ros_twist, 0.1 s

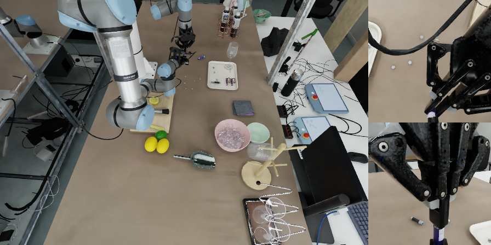R 350 -15 176, 34 88 -34, 93 -36 0, 12. L 352 -7 222, -1 1 -100, -96 -29 0, 3. Camera 417 -1132 1011, -3 57 -82, 100 6 0

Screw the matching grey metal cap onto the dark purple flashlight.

right_twist: {linear: {x: 0.000, y: 0.000, z: 0.000}, angular: {x: 0.00, y: 0.00, z: 0.00}}
right_gripper: {position: 0.000}
left_twist: {linear: {x: 0.000, y: 0.002, z: -0.008}, angular: {x: -0.02, y: 0.01, z: -1.30}}
left_gripper: {position: 0.000}
